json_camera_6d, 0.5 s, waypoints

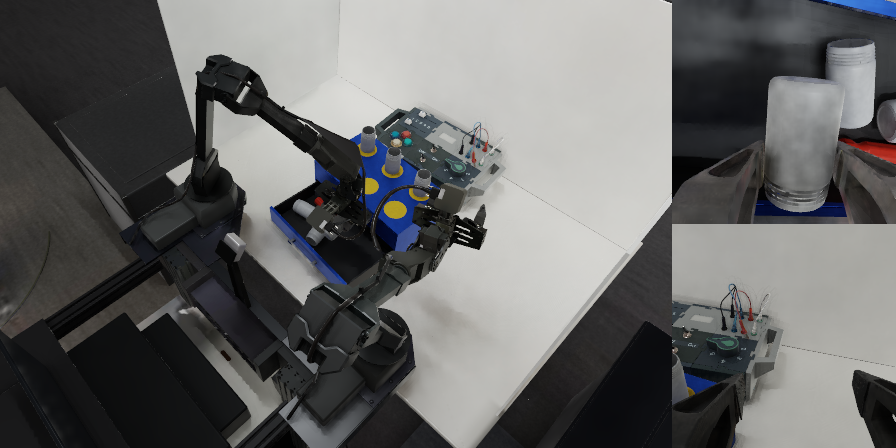R 275 -40 1045, 55 -53 65, 84 37 -41, 66. L 10 -6 1245, -9 52 85, -74 -61 29, 38. Camera 1102, 0 -60 -80
{"right": {"position": [0.275, -0.040, 1.045], "rotation": [0.025, -0.765, -0.643, 0.836, 0.369, -0.407], "gripper": 0.066}, "left": {"position": [0.010, -0.006, 1.245], "rotation": [-0.665, 0.604, -0.440, -0.742, -0.605, 0.290], "gripper": 0.038}}

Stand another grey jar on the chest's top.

{"right": {"position": [0.275, -0.038, 1.048], "rotation": [0.030, -0.773, -0.634, 0.837, 0.365, -0.406], "gripper": 0.067}, "left": {"position": [0.058, -0.121, 1.195], "rotation": [-0.368, 0.919, 0.138, -0.906, -0.388, 0.170], "gripper": 0.000}}
